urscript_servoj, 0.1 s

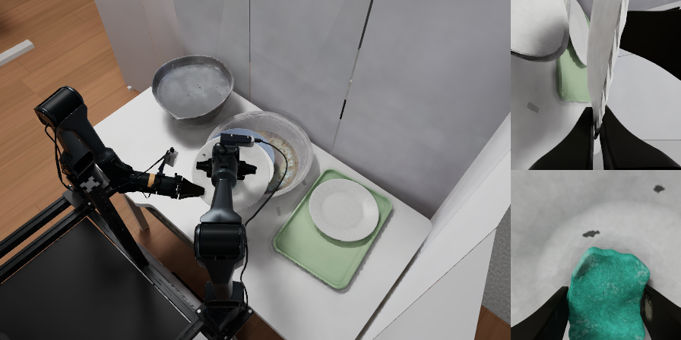R joints 40 85 -61 2 46 3, 260 -64 205, 26 32 -91, 63 -77 -10, 56. L joints -79 97 -24 -36 -55 -63, 171 -43 184, 62 -74 -28, 1 -35 94, 5. Camera -173 -561 1198, 42 37 -83, 66 -75 0
servoj([0.7063, 1.4859, -1.0698, 0.0338, 0.7959, 0.0452]) # right
rq_move(113) # right
servoj([-1.3778, 1.6890, -0.4274, -0.6223, -0.9601, -1.0939]) # left
rq_move(243) # left

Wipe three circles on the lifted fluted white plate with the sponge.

servoj([0.5816, 1.4949, -1.0681, 0.0931, 0.8071, -0.1168]) # right
rq_move(152) # right
servoj([-1.3645, 1.6911, -0.4252, -0.6368, -0.9857, -1.1010]) # left
rq_move(255) # left
